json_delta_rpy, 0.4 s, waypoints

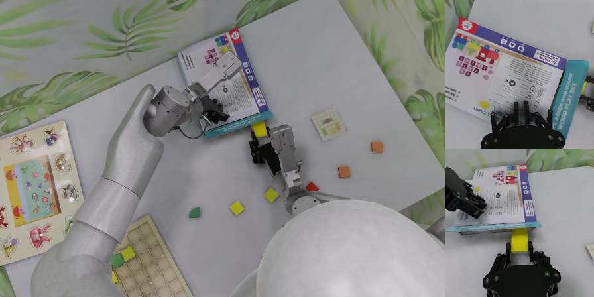R 366 -132 28, 87 -9 -48, -10 -99 0, 30. L 476 -65 51, 17 -49 -85, -95 -32 -1, 9. Camera 120 92 1124, 23 -11 -97, -44 -90 0

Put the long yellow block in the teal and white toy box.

{"right": {"position": {"x": 11.7, "y": -3.5, "z": 0.0}, "rotation": {"roll": 0.0, "pitch": -1.5, "yaw": -0.2}, "grip": 0.26}, "left": {"position": {"x": -4.4, "y": 5.3, "z": -9.8}, "rotation": {"roll": 1.1, "pitch": 1.0, "yaw": 0.3}, "grip": 0.14}}
